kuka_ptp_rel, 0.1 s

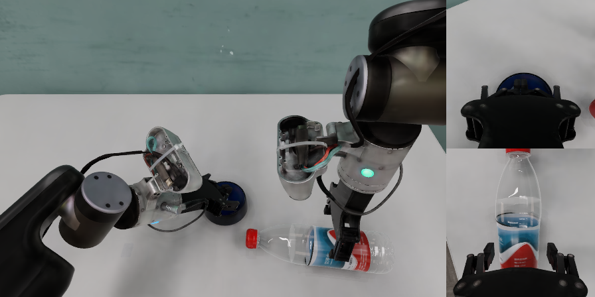R joints 96 38 -111 -100 43 65 43, 387 -136 87, 0 0 -100, 99 -17 0, 66. L joints -19 21 34 -87 2 26 -34, 499 26 43, 50 -63 -60, -79 -61 -2, 0. Camera 180 25 501, 68 0 -73, -4 -100 -4

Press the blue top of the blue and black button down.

R: GRIP(66.6)
L: PTP_REL {A1 0.05, A2 0.00, A3 -0.05, A4 -0.14, A5 -0.05, A6 0.04, A7 0.01}
L: GRIP(1.2)
